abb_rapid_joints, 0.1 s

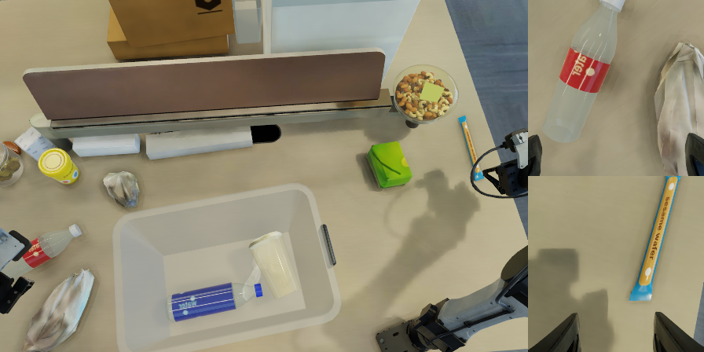R joints -61 104 80 -48 -30 -56, 269 -618 116, 57 1 -82, 1 -100 0, 47. L joints 26 114 112 -74 13 78, 405 465 172, 30 -10 -95, -78 -60 -18, 91. Camera 112 30 951, 37 -14 -92, -35 -94 0
T_ROB_R: MoveAbsJ [-60.8,104.1,79.9,-47.6,-29.9,-56.0], vmax, fine, tool0;
T_ROB_R: g_MoveTo 47.1;
T_ROB_L: MoveAbsJ [25.9,114.4,111.5,-73.7,12.6,77.8], vmax, fine, tool0;
T_ROB_L: g_MoveTo 91.1;

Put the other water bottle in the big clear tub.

T_ROB_R: MoveAbsJ [-60.8,104.4,79.9,-47.6,-29.7,-55.9], vmax, fine, tool0;
T_ROB_R: g_MoveTo 48.4;
T_ROB_L: MoveAbsJ [26.7,122.5,120.1,-74.9,13.3,88.9], vmax, fine, tool0;
T_ROB_L: g_MoveTo 89.8;
